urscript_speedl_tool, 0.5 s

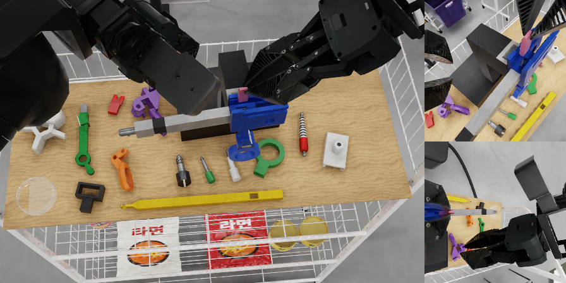R 51 512 318, -74 66 -12, -16 0 99, 5. L -45 580 391, 28 90 34, -64 43 -64, 20. Camera 774, 0 90 43, 100 0 0

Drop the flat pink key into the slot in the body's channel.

speedl(in_tool([0.000, 0.000, 0.000, 0.00, 0.00, 0.00]), a=5) # right
rq_move(255) # right
speedl(in_tool([-0.019, -0.003, 0.021, -0.04, 0.03, -0.12]), a=5) # left
rq_move(198) # left
